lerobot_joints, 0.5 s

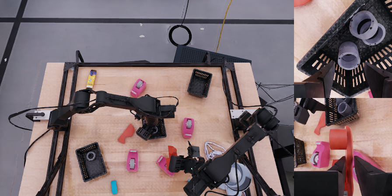R joints 42 113 88 -56 41 133, -183 -89 126, 42 53 -74, 5 -82 -57, 9. L joints 0 128 105 -58 7 -144, -27 -4 58, -11 -14 -98, 80 -60 -1, 42. Camera -302 61 1060, 40 -3 -92, -1 -100 3
{"right_j1.pos": 41.7, "right_j2.pos": 112.6, "right_j3.pos": 88.0, "right_j4.pos": -56.1, "right_j5.pos": 41.0, "right_j6.pos": 133.2, "right_grip.pos": 11, "left_j1.pos": -0.2, "left_j2.pos": 128.4, "left_j3.pos": 105.1, "left_j4.pos": -58.2, "left_j5.pos": 6.6, "left_j6.pos": -144.2, "left_grip.pos": 49}

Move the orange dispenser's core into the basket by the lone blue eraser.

{"right_j1.pos": 41.7, "right_j2.pos": 112.6, "right_j3.pos": 88.0, "right_j4.pos": -56.1, "right_j5.pos": 41.0, "right_j6.pos": 133.2, "right_grip.pos": 0, "left_j1.pos": -0.2, "left_j2.pos": 127.0, "left_j3.pos": 109.6, "left_j4.pos": -63.8, "left_j5.pos": 6.5, "left_j6.pos": -144.2, "left_grip.pos": 56}
